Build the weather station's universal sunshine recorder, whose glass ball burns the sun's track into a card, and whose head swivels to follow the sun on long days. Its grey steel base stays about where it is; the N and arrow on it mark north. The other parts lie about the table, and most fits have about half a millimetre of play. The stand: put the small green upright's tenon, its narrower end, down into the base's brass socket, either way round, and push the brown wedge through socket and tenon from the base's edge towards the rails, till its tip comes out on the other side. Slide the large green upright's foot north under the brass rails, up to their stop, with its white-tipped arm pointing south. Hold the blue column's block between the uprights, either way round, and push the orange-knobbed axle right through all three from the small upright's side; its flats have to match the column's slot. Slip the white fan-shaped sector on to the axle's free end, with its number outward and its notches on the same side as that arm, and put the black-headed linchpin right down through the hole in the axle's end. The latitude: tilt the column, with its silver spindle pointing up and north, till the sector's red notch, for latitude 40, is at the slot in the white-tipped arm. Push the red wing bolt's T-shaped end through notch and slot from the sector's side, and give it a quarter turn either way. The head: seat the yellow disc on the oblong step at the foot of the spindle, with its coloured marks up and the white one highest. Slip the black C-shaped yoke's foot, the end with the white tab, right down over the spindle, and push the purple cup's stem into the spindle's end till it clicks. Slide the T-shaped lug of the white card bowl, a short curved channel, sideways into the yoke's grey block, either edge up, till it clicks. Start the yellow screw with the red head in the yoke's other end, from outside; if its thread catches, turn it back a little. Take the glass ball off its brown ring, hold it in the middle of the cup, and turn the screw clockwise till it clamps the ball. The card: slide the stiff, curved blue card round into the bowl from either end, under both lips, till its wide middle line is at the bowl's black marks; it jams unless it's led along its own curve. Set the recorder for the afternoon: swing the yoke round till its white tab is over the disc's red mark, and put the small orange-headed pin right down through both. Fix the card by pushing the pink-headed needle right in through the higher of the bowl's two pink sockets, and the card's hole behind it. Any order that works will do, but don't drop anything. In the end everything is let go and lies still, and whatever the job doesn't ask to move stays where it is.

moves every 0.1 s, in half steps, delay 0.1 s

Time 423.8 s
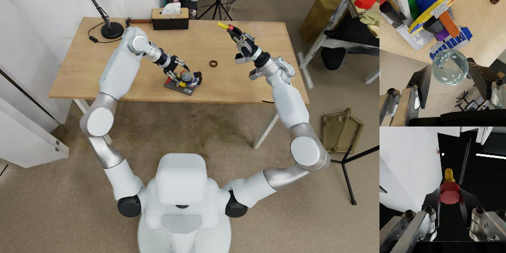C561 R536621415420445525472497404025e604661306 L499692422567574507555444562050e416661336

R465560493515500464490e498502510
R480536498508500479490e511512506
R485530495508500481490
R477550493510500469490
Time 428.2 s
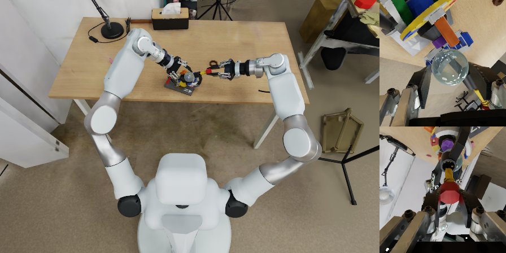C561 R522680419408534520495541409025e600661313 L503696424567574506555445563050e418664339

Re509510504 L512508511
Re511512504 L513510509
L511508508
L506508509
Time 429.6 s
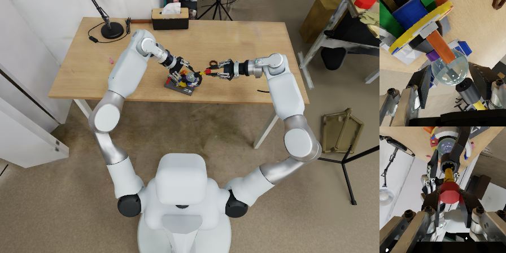C561 R522681419408534520495540409025e601663314 L505700428567574506555445563050e419666342

R489512504
R487512503
R487512503
R492508500
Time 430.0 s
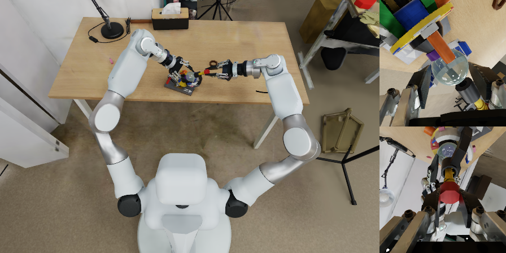C561 R520683420408534520495540409025e601663315 L505699428567574506555445563050e420666343

R496504499e505506503
Re505506503
hold
hold
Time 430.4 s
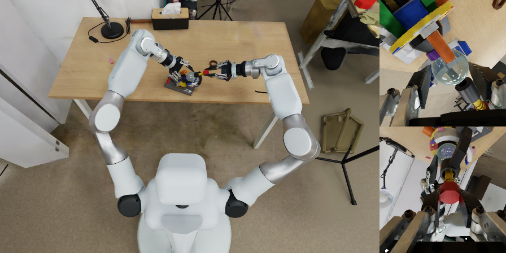C561 R519684420408534520495541409025e601664316 L505700428567574506555445563050e420666343

hold
R493504503
R491510504
R492510500
R492508500
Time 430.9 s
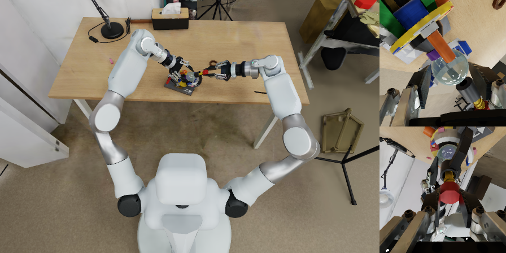C561 R519685421408534520495541409025e601664316 L505699428567574506555445563050e420666343

R489508502
R489508502
R489508502
R491506502
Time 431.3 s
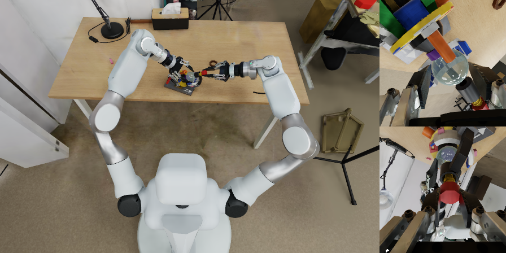C561 R518686421408534520495540409025e601664316 L505699428567574506555445563050e420666343

R492506500
R494504499e505508507
R496502499e505508507
hold
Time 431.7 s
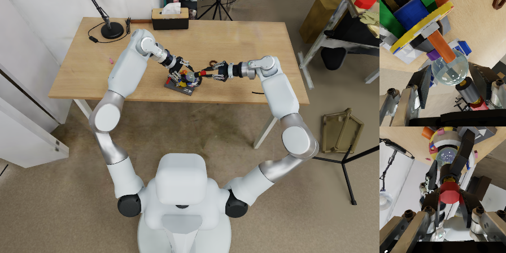C561 R516687422408534520495541409025e601664317 L505699428567574506555445563050e420666343

hold
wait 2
R498502500498500500490
R498502502
R498502502
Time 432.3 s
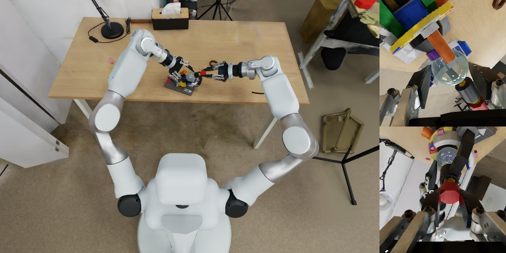C561 R516687422408534520495540409025e601665317 L505699428567574506555445563050e420666343

R496504501498500502490
R496502501
hold
hold
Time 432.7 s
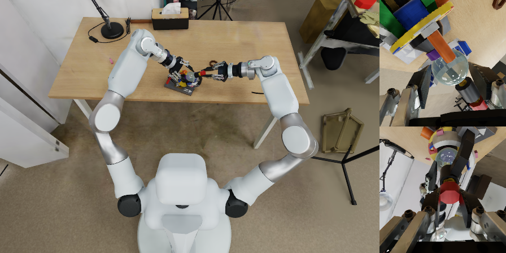C561 R516687422408534520495539408025e601665318 L505699428567574506555445563050e420666343

hold
R498502500489510506490
R498502502478520510490
R500506498473524511490
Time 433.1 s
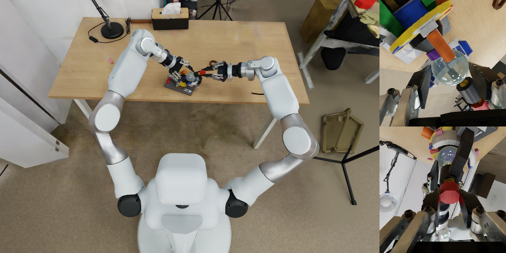C561 R516686422408532523489534407025e602664316 L505699428567574506555445563050e420666343

R500506498473524513490
R501506496471524512490
R500506498471524512490
R498504498473522511490
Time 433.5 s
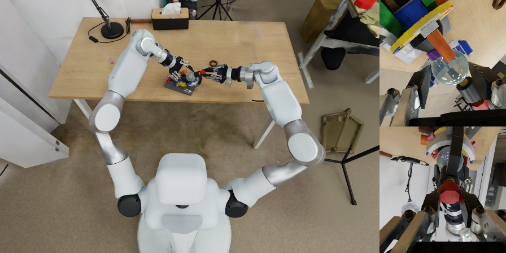C561 R516687423410529533469513406025e604663310 L505699428567574506555445563050e420666343

R501506496473522511490
R500506498473524511490
R501506496473524513490
R501504496473524513490
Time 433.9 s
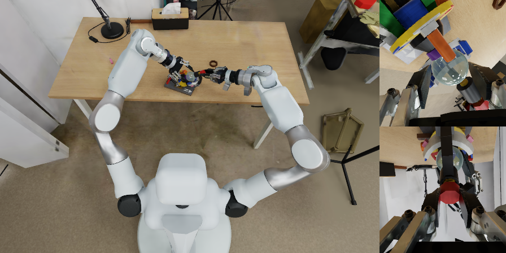C561 R516687423414529543453491412025e606662304 L505699428567574506555445563050e420666343

R501506496473524511490
R501504496473522511490
R500504498473522513490
R500504500473524511490
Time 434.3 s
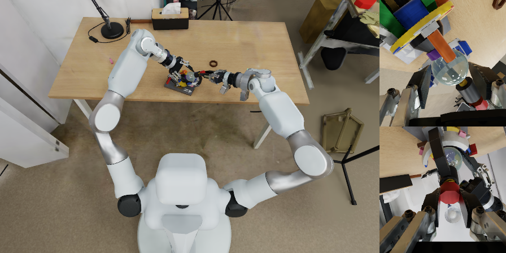C561 R516687423420530551441469426025e606661299 L505699428567574506555445563050e420666343

R498504498473524511490
R499502496473522511490
R500504498473522511490
R502504498473524511490
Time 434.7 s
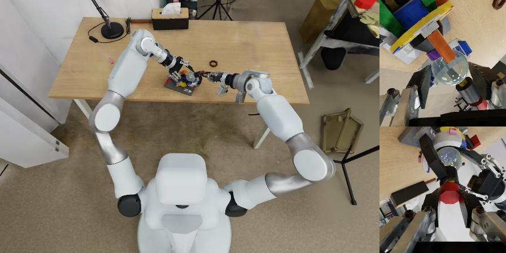C561 R516687423426534558434452442025e604658295 L505699428567574506555445563050e420666343

R502504498473524511490
R500504498473524511490
R502502498473524511490
R502504498474524509490
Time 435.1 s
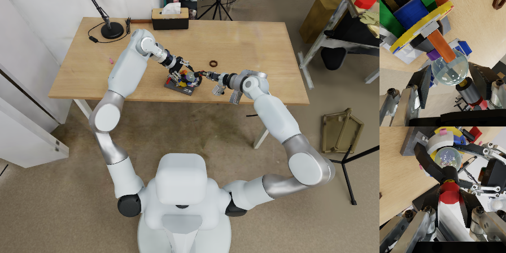C561 R516688423434540563431435469025e597652291 L505699428567574506555445563050e420666343

R502504498474524509490
R502502498485514505490
Re500500500
Re509506504
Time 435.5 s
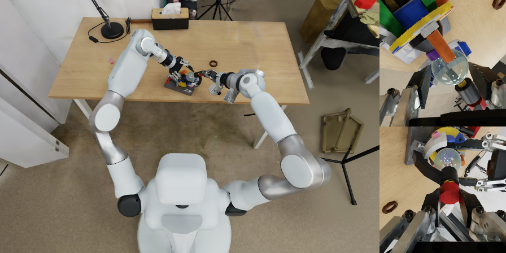C561 R516688423440546565431428487025e590647289 L505699428567574506555445563050e420666343

hold
hold
hold
R502500502489510506490
R502502502477520512490
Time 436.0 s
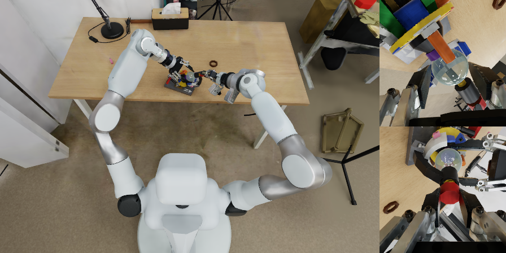C561 R516688423440547565432427490025e590648289 L505699428567574506555445563050e420666343

R500502500474524509490
R502502500474524509490e489496506
R502500500473522511490e500502512
R500500500473522513490
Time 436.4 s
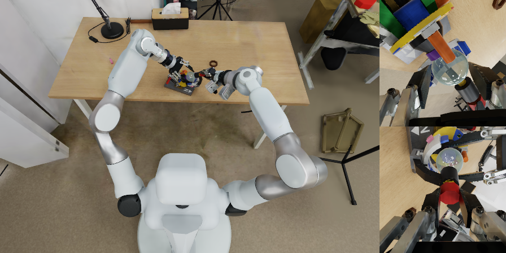C561 R517689423447555565439422516025e585645289 L505699428567574506555445563050e420666343

R500500502475524511490
R500500500473524511490
R500502500473524511490e488498518
R500500502473524511490e490498520
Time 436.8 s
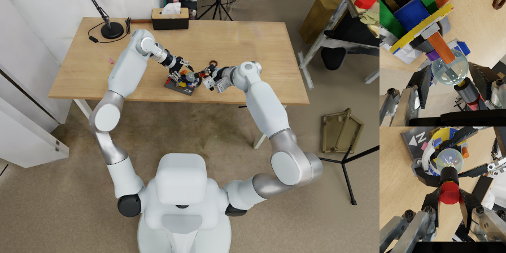C561 R517689423453563562452423541025e581644291 L505699428567574506555445563050e420666343

R498500500473522511490
R500500502473524511490
R500500502473524511490
R500500500473524511490
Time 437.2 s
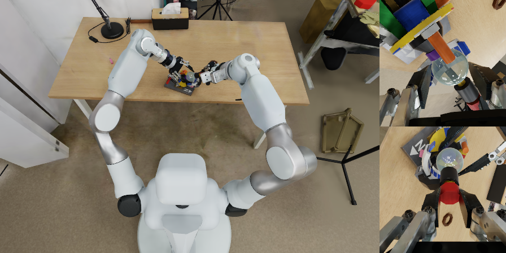C561 R517689423457571556467430563025e578643295 L505699428567574506555445563050e420666343

R500500500475524511490
R500500500475524511490e492504531
R500500502473524511490e495508536
R498500502473522513490
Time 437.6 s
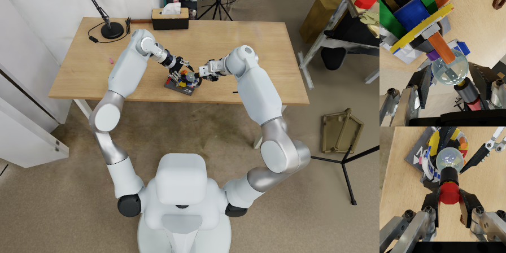C561 R517689422461577550486442580025e575643300 L505699428567574506555445563050e420666343

R500500502473522513490
R500500500473524513490
R500500500473524511490
R500500502473524511490
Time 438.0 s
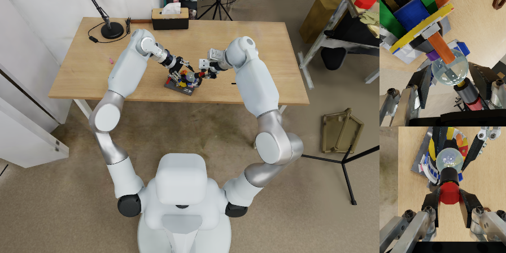C561 R517690422461583540506459591025e572644307 L505699428567574506555445563050e420666343

R500500502473524513490e494514542
R500500502473524513490e496516540
R500500502484514507490
hold
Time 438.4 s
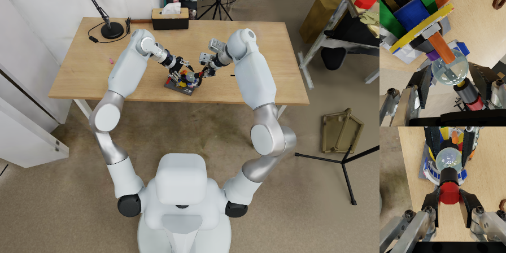C561 R516690422459586531524477594025e570646314 L505699428567574506555445563050e420666343

hold
hold
hold
R500502500500500500514
R500502500500500500513
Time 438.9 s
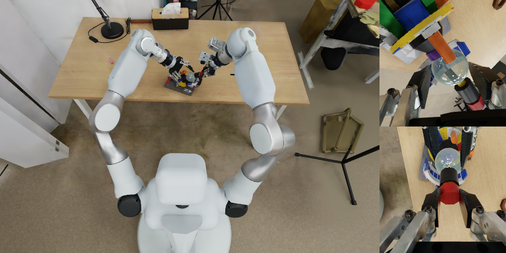C561 R516690422460586531524478594025e569646314 L505699428567574506555445563050e420666343

R500500500500500500511
hold
hold
hold
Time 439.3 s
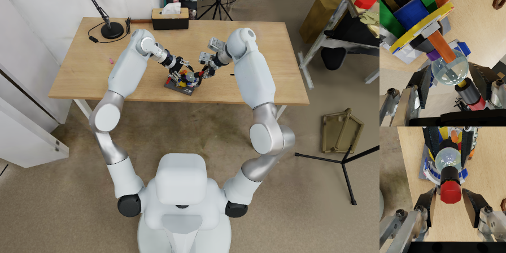C561 R516690422460586530524478594037e570646314 L505699428567574506555445563050e420666343

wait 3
R500498502511490494500
R499498504522480490500
R496498497527474489500
R497500495525474489500
R495500493525476489500
